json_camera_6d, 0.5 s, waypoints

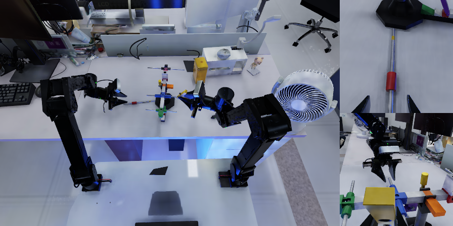R 50 -74 825, -95 -26 18, 32 -84 45, 16. L -234 -72 982, 83 17 52, 17 83 -54, 35. Camera 835, -1 -54 -84
{"right": {"position": [0.050, -0.074, 0.825], "rotation": [-0.034, -0.480, -0.876, 0.316, -0.837, 0.447], "gripper": 0.016}, "left": {"position": [-0.234, -0.072, 0.982], "rotation": [0.526, -0.537, -0.659, 0.166, 0.825, -0.540], "gripper": 0.035}}

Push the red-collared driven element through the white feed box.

{"right": {"position": [0.050, -0.074, 0.825], "rotation": [-0.033, -0.480, -0.877, 0.316, -0.837, 0.446], "gripper": 0.000}, "left": {"position": [-0.201, -0.056, 1.018], "rotation": [0.527, -0.537, -0.659, 0.167, 0.825, -0.539], "gripper": 0.036}}
